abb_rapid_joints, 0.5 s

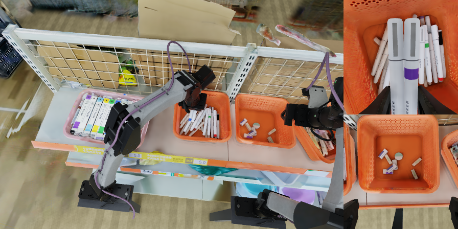R joints -14 74 90 -79 -7 -11, 271 -354 303, 46 1 -89, -1 -100 -2, 90. L joints -43 123 115 -64 -1 -34, 361 -20 158, 24 -21 -95, -17 -97 17, 26. Camera -85 47 909, 47 3 -88, 10 -99 2
T_ROB_R: MoveAbsJ [-13.6,73.9,90.0,-79.3,-7.1,-10.9], vmax, fine, tool0;
T_ROB_R: g_MoveTo 89.6;
T_ROB_L: MoveAbsJ [-42.6,122.8,115.2,-64.1,-0.7,-33.8], vmax, fine, tool0;
T_ROB_L: g_MoveTo 26.0;

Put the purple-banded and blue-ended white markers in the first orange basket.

T_ROB_L: MoveAbsJ [-46.6,134.6,120.0,-60.0,-3.1,-39.2], vmax, fine, tool0;
T_ROB_L: g_MoveTo 20.1;
